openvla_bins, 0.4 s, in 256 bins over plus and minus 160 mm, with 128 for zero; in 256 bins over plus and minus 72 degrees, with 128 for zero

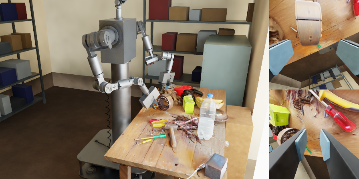R 158 128 1863, 44 65 61, -65 71 -28, 25. L 243 -3 2037, -20 93 30, -68 9 -73, 82. Base. Camera 879, 0 -94 -34

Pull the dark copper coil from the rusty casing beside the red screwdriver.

128 128 128 128 128 128 81 126 137 103 128 132 130 255 128 144 132
